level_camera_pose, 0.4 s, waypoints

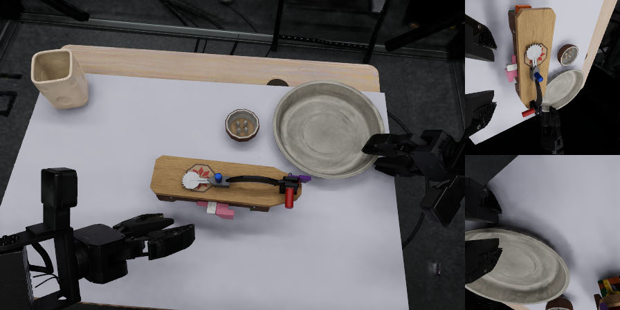R 292 710 316, -50 79 35, -65 -61 46, 23. L -90 605 145, 69 59 42, 72 -58 -37, 43. Camera 759, 0 91 41, 100 0 0
R573677329450579535435439546023 L478651286569559542572442463043

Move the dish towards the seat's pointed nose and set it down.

R573678329450579535436439546019 L478651286569559542572442463044
